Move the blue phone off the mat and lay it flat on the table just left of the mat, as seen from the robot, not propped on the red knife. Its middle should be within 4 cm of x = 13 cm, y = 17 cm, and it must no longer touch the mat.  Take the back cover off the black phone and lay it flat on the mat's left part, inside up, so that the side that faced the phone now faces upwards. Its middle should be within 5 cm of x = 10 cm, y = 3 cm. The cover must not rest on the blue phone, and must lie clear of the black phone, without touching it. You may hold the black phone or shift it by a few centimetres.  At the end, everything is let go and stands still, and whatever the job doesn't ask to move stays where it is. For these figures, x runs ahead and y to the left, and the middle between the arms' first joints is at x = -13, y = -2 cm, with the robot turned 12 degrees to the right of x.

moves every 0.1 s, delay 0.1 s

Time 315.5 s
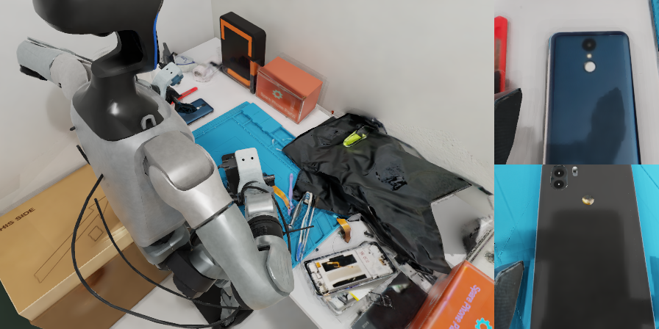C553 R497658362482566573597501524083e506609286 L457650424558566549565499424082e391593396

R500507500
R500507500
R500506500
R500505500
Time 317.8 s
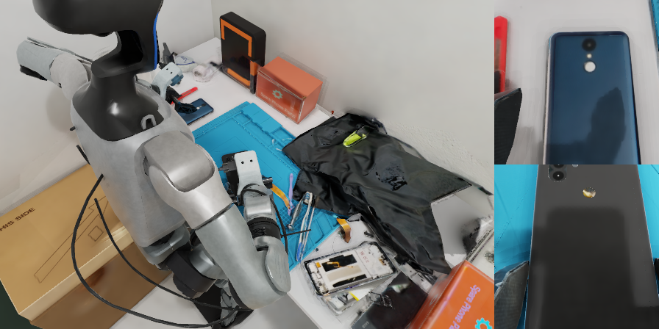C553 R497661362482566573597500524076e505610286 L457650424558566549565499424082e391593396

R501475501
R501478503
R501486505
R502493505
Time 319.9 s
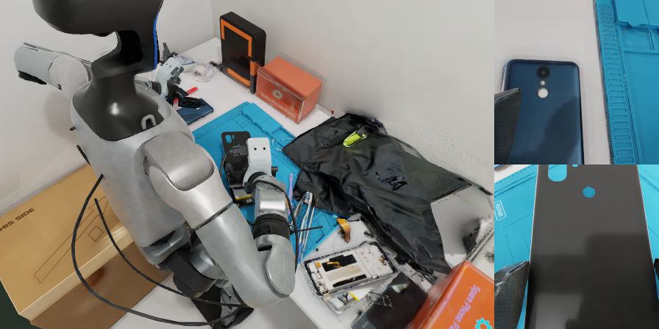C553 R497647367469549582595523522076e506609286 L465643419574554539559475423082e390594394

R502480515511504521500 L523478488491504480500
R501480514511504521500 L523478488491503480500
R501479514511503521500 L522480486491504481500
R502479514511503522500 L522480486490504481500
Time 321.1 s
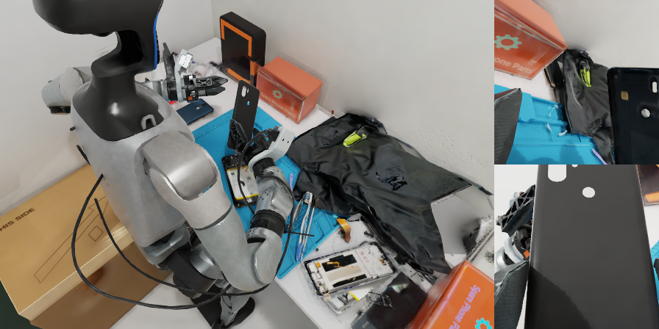C553 R497628382465487593559574532076e501622296 L488620408598499519512424436082e397615390

R502479513511503522500 L520482486491505482500
R502479513511502521500 L521481486491505482500
R501479513511502521500 L521481485490505481500
R501481513510502520500 L519482486491505483500
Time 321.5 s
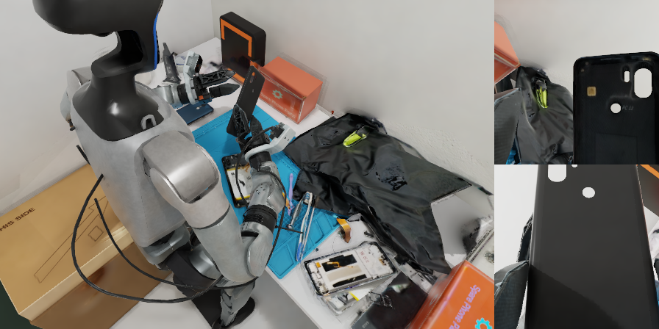C553 R497621387475468591541582540076e498626301 L495614404596479516491418444082e404624388

R501482512510502519500 L518484486492504484500
R500489508506501512500 L511490490496503490500
R498494504503500506500 L506495493498502495500
R497498501 L502498495
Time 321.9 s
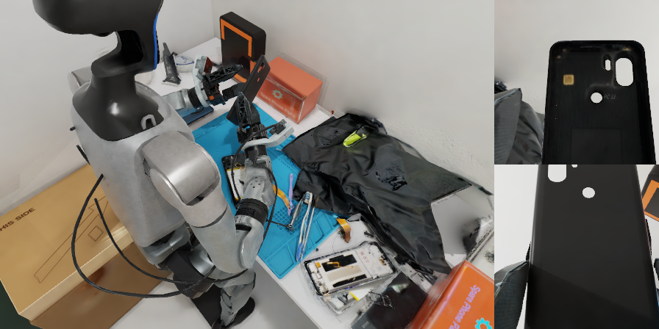C553 R498616390485456588528584547076e494628305 L500609402592465516476416452082e411629385

R496498501 L501497495
R496498501 L501497495
R496498501 L501496495
R497498500 L501497496
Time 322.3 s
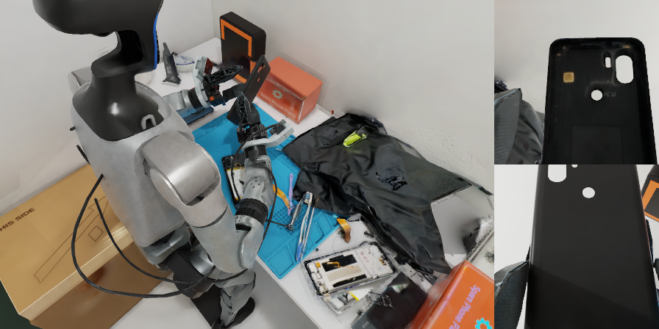C553 R498616390485456588527584547076e494629305 L500609401592465516476416452082e411629385

R498498500 L501497497
R499498500 L500498498
L500498499
hold
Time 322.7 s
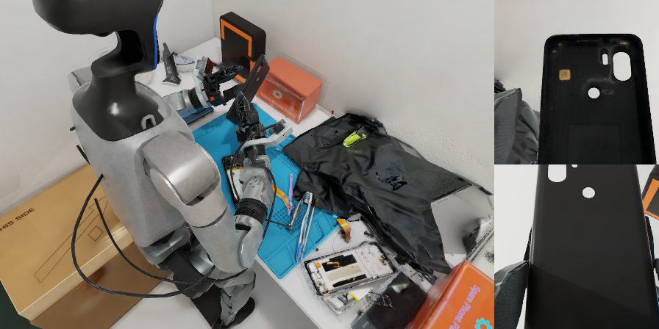C553 R498616390485455588526584547076e494629305 L500609400592464515475416452082e411629386

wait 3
L503500496
L505501493500499499500
L505501492
L505502494
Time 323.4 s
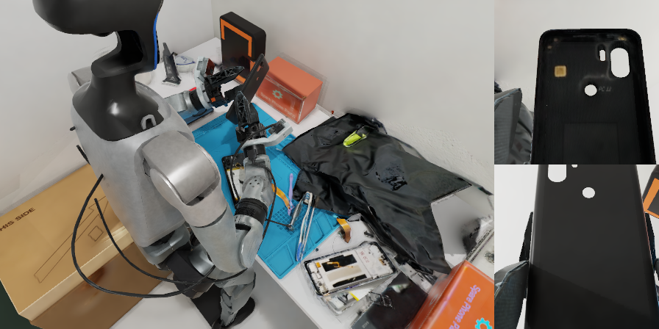C553 R498615390484455588526584548076e494629305 L501608399591462515473416452082e413630385

L506503496
L507503496
L507504496
L507505496
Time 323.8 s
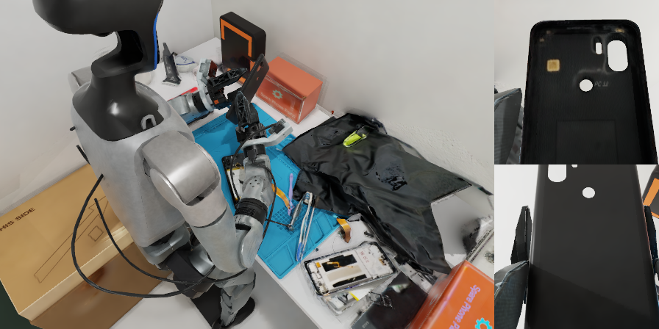C553 R498615390484455588526584548076e494629305 L503608397591462515473417452082e414632384

L505504498
L503504499
L501503500
L501503500
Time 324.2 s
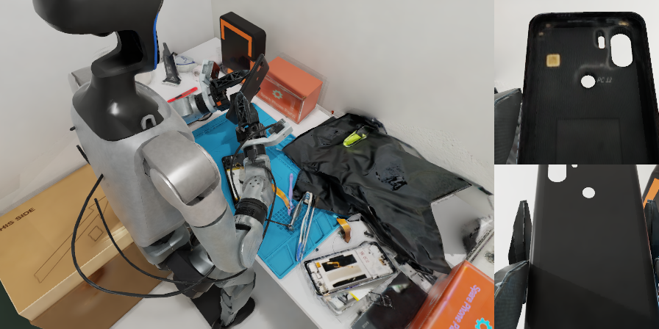C553 R498615390484455588526584548076e494629305 L504608396591462515473417452082e416632383

L501503500
L501503500
L500502500
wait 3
L500500500500500500494
L500500500500500500494
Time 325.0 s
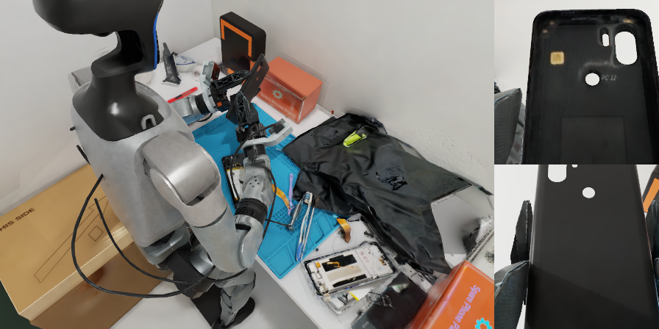C553 R498615390484455588526584548076e494629305 L505609396592463515474416452081e416632383

L500500500500500500488
L500500500500500500488
L500500500500500500488
L500500500500500500494
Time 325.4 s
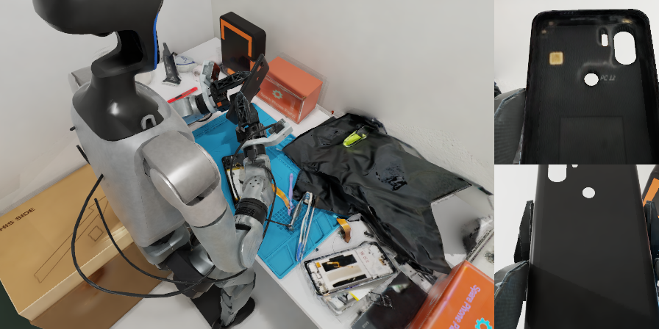C553 R498615390484455588526584547076e494629305 L505609396592463515474416452076e416632383

L500500500500500500494
L500500500500500500494
L500500500500500500504
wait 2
R500500500500500500514
